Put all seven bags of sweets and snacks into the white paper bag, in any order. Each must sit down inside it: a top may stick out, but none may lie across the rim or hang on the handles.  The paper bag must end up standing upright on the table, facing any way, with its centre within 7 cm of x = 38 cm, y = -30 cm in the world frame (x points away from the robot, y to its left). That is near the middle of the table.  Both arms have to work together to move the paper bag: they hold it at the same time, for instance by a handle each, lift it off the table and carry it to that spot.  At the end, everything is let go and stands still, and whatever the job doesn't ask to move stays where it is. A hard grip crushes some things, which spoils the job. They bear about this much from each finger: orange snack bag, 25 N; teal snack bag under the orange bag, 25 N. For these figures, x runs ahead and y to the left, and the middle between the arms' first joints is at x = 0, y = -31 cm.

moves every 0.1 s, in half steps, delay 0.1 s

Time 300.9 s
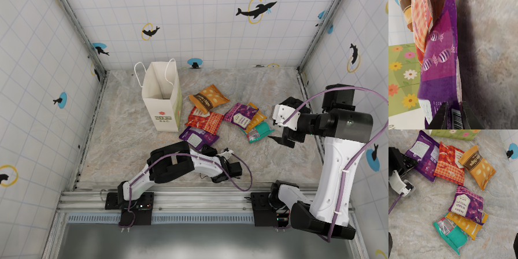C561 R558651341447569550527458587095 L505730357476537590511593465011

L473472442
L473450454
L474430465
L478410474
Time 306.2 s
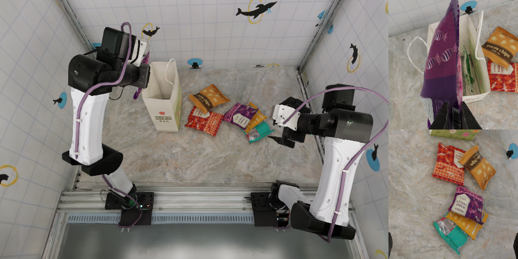C561 R558651341447569550527458587095 L454628379510571569596510476009

L550518597500504466492
L550522599500504466492
L547512589505504466492
L547528594499504468492
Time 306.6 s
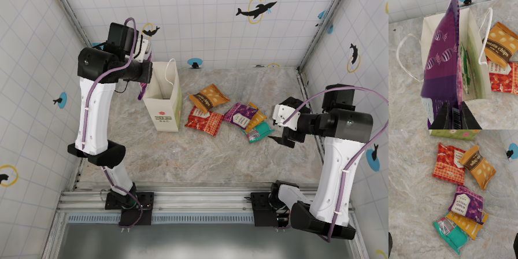C561 R558651341447569550527458587095 L454635386511576564598504479009

L547544594495504468492
L545530584500506470492
L544544582498504471492
L544552580495504470492
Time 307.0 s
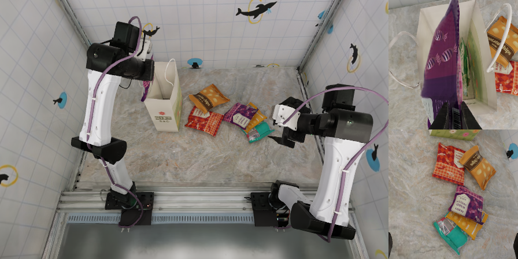C561 R558651341447569550527458587095 L454641392511579560598500481009

L544548569494506470492
L543572559484506472492
L541584555480504475492
L540588558482504474492
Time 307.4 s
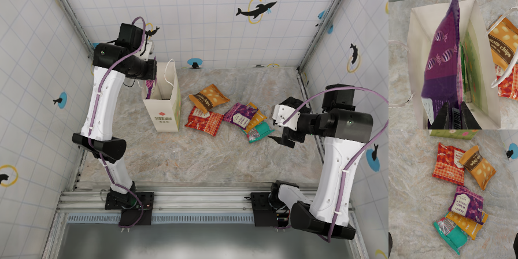C561 R558651341447569550527458587095 L455651396513584552598496482009

L541586562486502473492
L543586565491502474492
L543584567494502472492
L542582570498502471492
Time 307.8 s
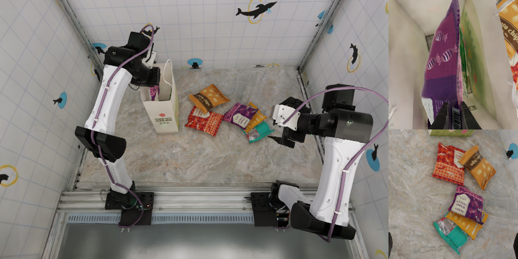C561 R558651341447569550527458587095 L456665397513590541599493485009

L539580573500502470492
L540576575503502473492
L540574575504502475492
L545574571506500476492
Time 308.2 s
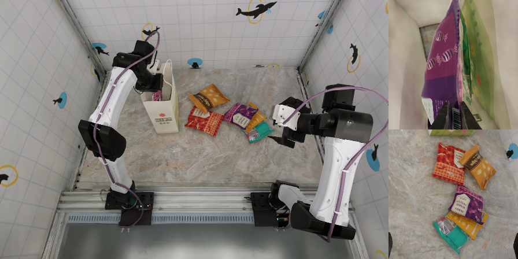C561 R558651341447569550527458587095 L456678400514592536599491486009

L545574567507500478492
L543556561507500478492
L543548555510502480492
L539544550512502481492
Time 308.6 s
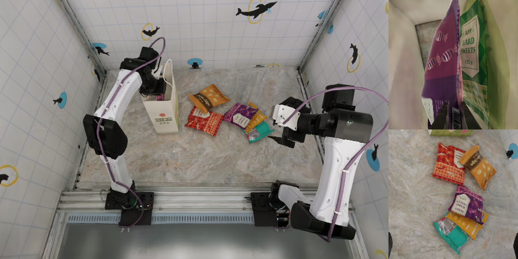C561 R558651341447569550527458587095 L457686403513593534599491488009

L537548544510502481492
L538534541510502481492
L538524541515502482492
L539522537513504483492
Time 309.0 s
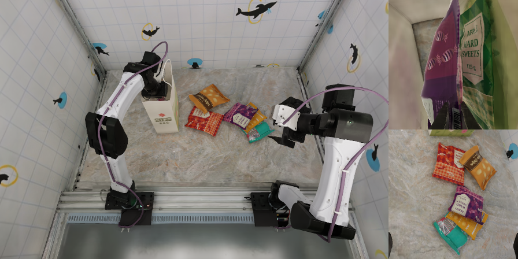C561 R558651341447569550527458587095 L458692404513593534599491488009

L535526532513504483492
L535518532513504483492
L536514534515504484492
L534518528514504484492
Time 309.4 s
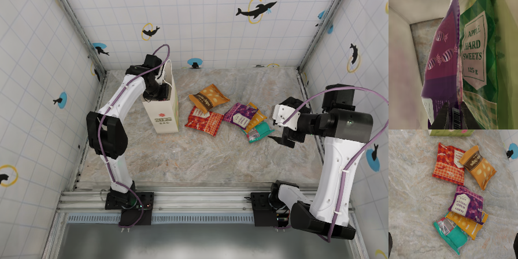C561 R558651341447569550527458587095 L458695405512593535599491488009

L532520525511504483492
L532518523509504484492
L532518523507504483492
L532516523505504483492
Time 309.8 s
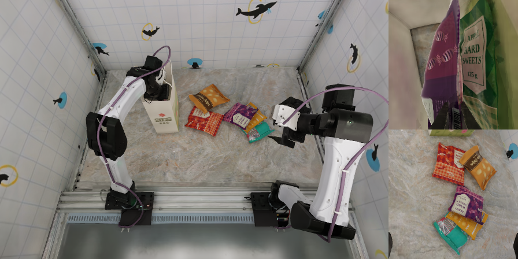C561 R558651341447569550527458587095 L458696405512592537599492487009

L531516521505504483492
L531516521505504483492
L531516521505504483492
L528516518503504484492
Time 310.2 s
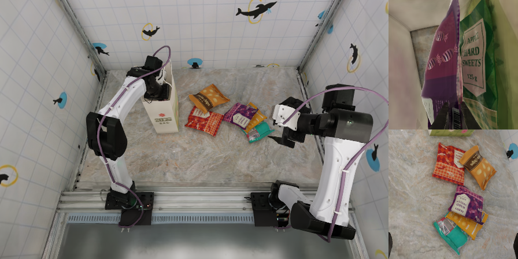C561 R558651341447569550527458587095 L459696406513591539599492487008

L526514512502504487492
L524514506500504487492
L518512502497504491492
L514512497495504493492
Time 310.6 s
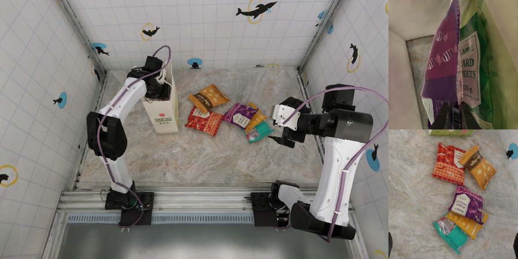C561 R558651341447569550527458587095 L461696408517589542598488486008

L509512495494502496492
L504512494493502498492
L504510494493502498492
L504510494495502498492
L504510494495502498492
L504508494495502498492
L504508494
L504508494
L504508494
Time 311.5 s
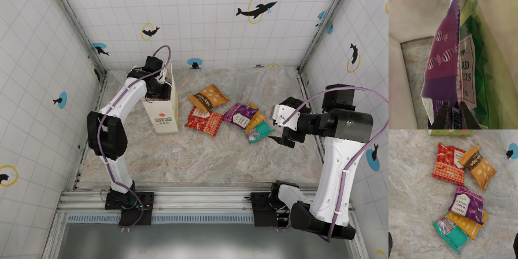C561 R558651341447569550527458587095 L461696409518589542598487486008

L504508494
L504508494
L504508494
L502508495496502499517
L502508495496500499517
L501508496496500499513
L488486502505496507500
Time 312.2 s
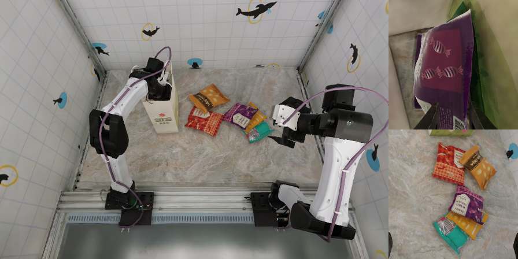C561 R558651341447569550527458587095 L464701407523591534597481485024

L483472506512496509500
L482472509512496509500
L483454506518490496500
L484436504524484483500
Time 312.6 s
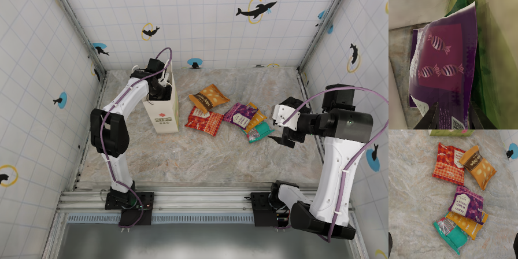C561 R558651341447569550527458587095 L463701406522591534597482485024

L489418506530478470500
L499404520537476461500
L504406535542478457500
L509414542541482455500
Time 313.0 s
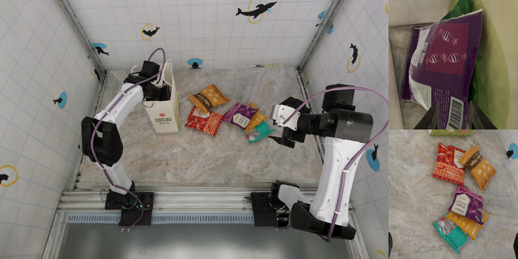C561 R558651341447569550527458587095 L462694403528585545596472493024

L512422545539488460500
L512424545538494463500
L509410537534496471500
L505398526532498478500
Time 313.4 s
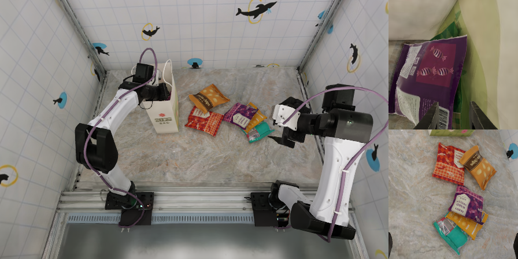C561 R558651341447569550527458587095 L463690406537576554591459495024

L498380501531496487500
L492366477531496493500
L478360451530494500500
L463368433524490506500
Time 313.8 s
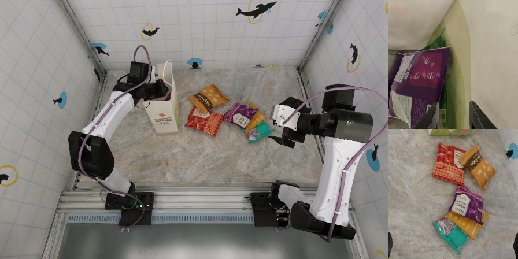C561 R558651341447569550527458587095 L462677402539569561590456492024

L458382426518490515500
L458392426514488521500
L463396433510488528500
L466398436508488535500
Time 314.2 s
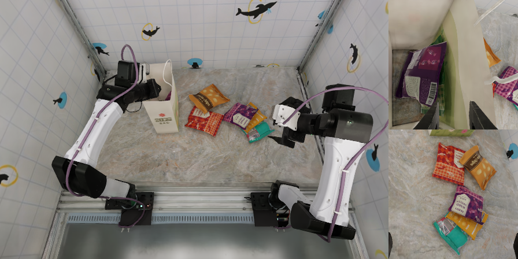C561 R558651341447569550527458587095 L458662390531569565593463495024

L471404444505486543500
L474414452501486551500
L474432465496484554500
L475458477491482557500
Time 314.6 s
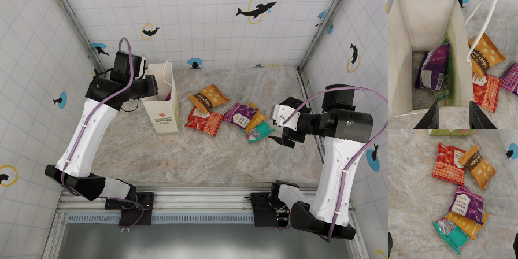C561 R558651341447569550527458587095 L459645381517571569598481495024

L470486487490482544500
L467498491494484530500
L466500495498486518500
L477490502503490509500
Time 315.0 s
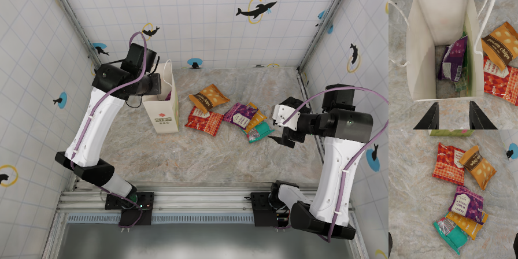C561 R558651341447569550527458587095 L457645378501577563600499500024

L488484509508494504500
L493484511507494502500
L496486512506496500500
L499490509506498500500
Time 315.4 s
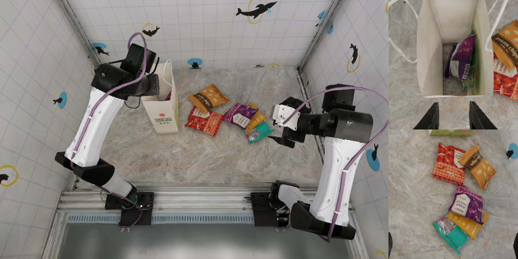C561 R558651341447569550527458587095 L455643379498576565600500503024

L499496504
L499498504
L501498504
L503498503
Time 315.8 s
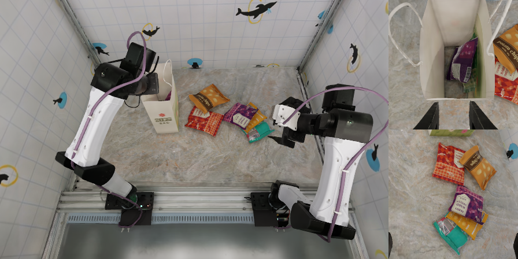C561 R558651341447569550527458587095 L455643379497576565600501503024

L503498503
L501498504
hold
hold
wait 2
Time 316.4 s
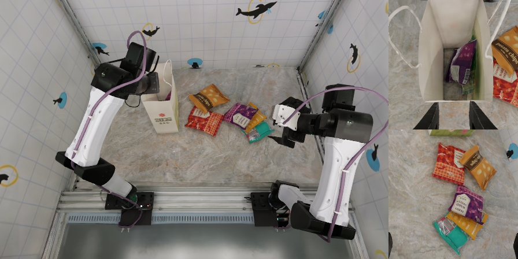C561 R558651341447569550527458587095 L455643380498575566600500503024

hold
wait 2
L522510503503514509500
L543522506507526519500
L561530510509538526506
